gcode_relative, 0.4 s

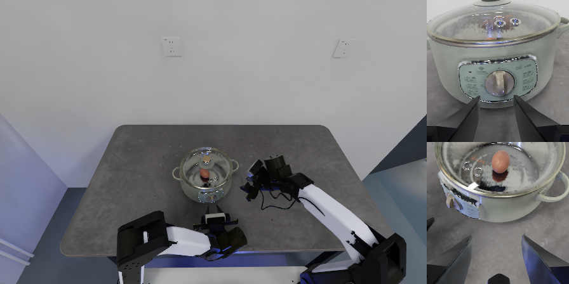R 321 -96 196, 43 53 -73, 77 -63 0, 45. L 262 31 107, 95 13 -29, 12 -99 -5, 33. Camera -120 52 884, 70 -3 -72, -2 -100 2

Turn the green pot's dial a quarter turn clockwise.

T1 G91 G1 X0.0 Y0.0 Z0.0 A0.0 B0.0 C0.0 S44.9
T2 G91 G1 X-2.3 Y-3.3 Z-11.3 A-0.4 B-2.1 C1.5 S32.2
